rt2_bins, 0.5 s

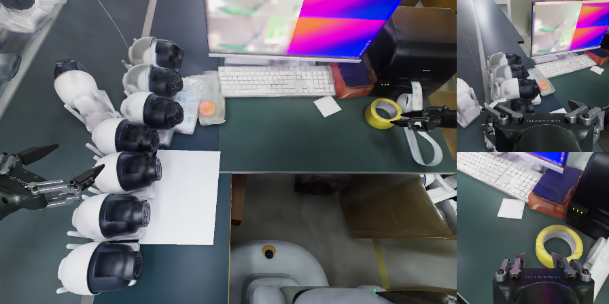R 526 -348 103, 49 33 -81, 55 -83 -1, 46. L 298 454 362, 74 -34 -58, -39 -92 5, 102. Camera 146 191 749, 38 0 -93, 0 -100 0

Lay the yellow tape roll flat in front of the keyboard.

0 140 134 108 127 128 126 139 128 128 128 128 128 128 0
